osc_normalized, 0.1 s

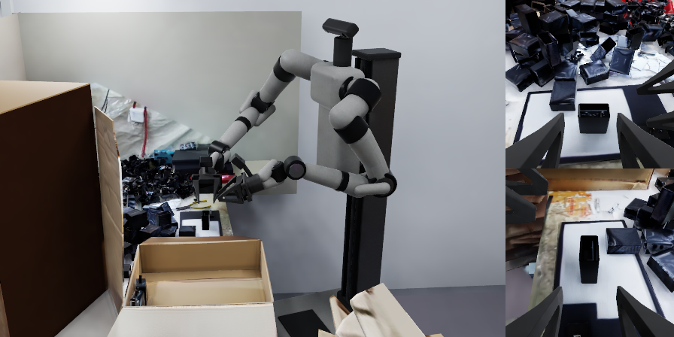R 448 -26 71, 29 88 -38, 95 -31 0, 46. L 421 65 118, 88 -30 -36, -32 -95 0, 43. Camera 910 1701 831, -32 -88 -34, -94 34 0

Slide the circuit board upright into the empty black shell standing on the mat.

done
